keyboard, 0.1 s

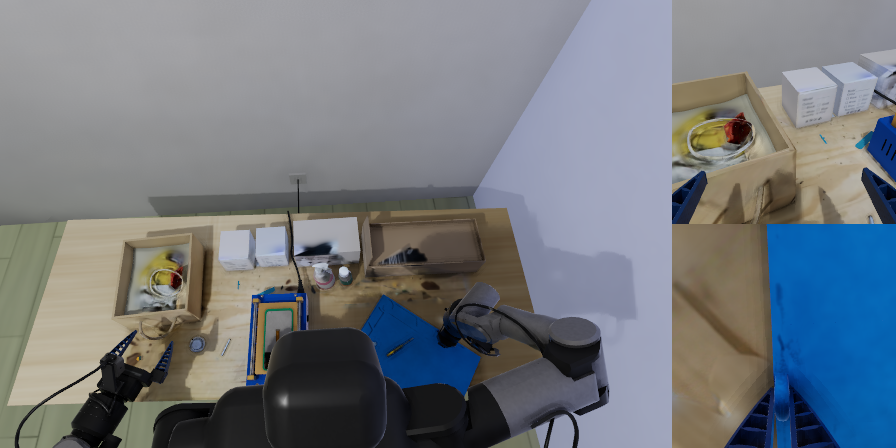R 318 1186 229, 1 100 -1, -57 0 -82, 9. L -481 1009 176, 27 25 93, 96 -3 -27, 101. Camera 1205, -1 89 45, 100 1 0

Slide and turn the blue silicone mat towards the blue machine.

R> a10 w11 q4 x9
